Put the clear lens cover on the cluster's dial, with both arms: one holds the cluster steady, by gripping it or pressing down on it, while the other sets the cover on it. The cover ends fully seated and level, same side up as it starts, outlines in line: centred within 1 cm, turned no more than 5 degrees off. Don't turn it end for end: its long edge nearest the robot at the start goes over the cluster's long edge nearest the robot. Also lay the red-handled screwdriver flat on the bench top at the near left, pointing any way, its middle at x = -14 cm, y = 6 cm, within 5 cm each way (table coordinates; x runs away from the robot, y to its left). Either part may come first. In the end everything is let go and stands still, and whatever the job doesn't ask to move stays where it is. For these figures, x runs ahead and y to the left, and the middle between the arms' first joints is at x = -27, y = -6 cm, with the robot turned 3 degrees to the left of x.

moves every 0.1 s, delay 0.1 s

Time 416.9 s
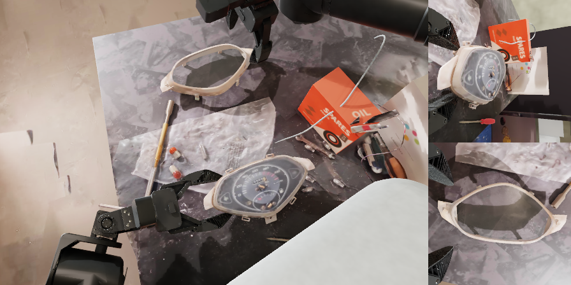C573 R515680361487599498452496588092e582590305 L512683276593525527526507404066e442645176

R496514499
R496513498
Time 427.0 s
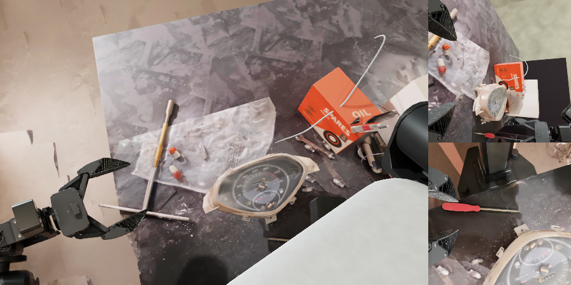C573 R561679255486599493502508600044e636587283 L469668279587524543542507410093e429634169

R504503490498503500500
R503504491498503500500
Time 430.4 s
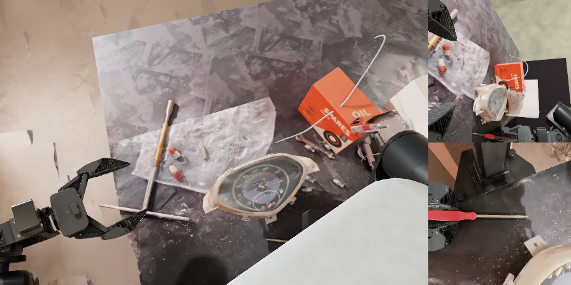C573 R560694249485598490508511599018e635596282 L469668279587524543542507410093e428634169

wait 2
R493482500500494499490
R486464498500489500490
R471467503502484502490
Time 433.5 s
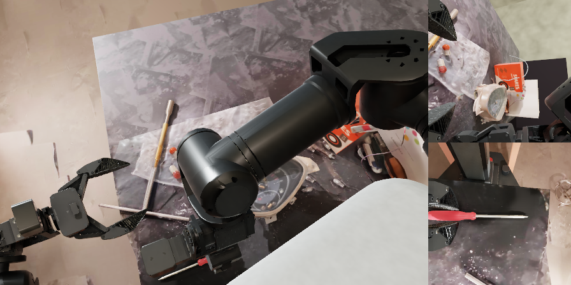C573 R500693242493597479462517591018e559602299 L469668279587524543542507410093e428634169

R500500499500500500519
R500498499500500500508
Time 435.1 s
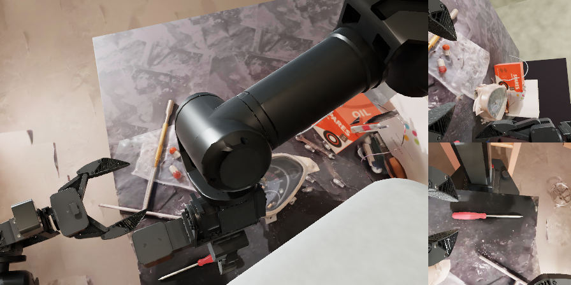C573 R502673247494597478463518591046e561585303 L469668279587524543542507410093e428634169

hold
hold
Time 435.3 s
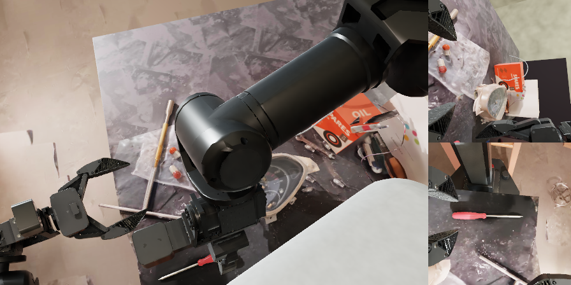C573 R502672247493597478463518591046e561585303 L469668279587524543542507410093e428634169

hold
hold
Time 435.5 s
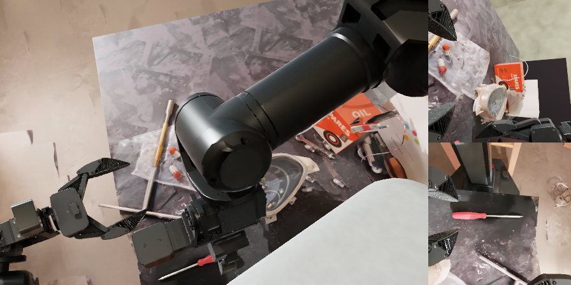C573 R502672247494597478463518591046e561585303 L469668279587524543542507410093e428634169

hold
hold
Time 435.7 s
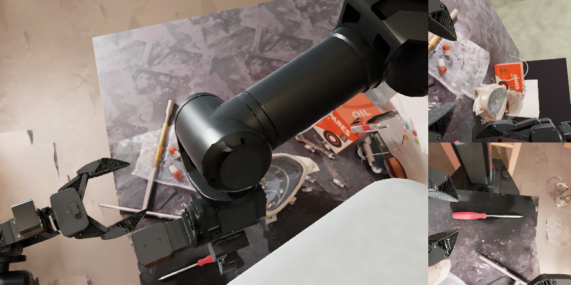C573 R502672247494597478463518591046e561585303 L469668279587524543542507410093e428634169

hold
hold
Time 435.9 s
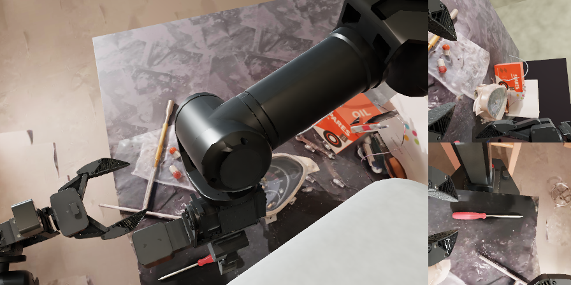C573 R502672247494597478463518591046e561585303 L469668279587524543542507410093e428634169

done
